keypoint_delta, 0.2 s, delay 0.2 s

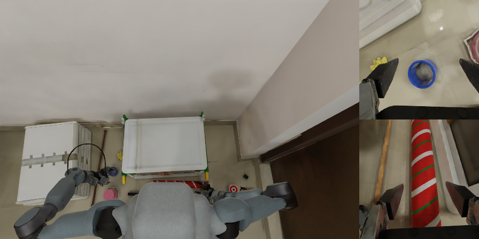R 142 1501 89, -67 67 32, 2 -41 91, 66. L -448 1458 158, 42 90 11, -33 27 -90, 87. Camera 1568, 1 93 37, 100 -2 0

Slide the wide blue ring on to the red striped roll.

R501500500499502496500499504 L494504538469499473475526486
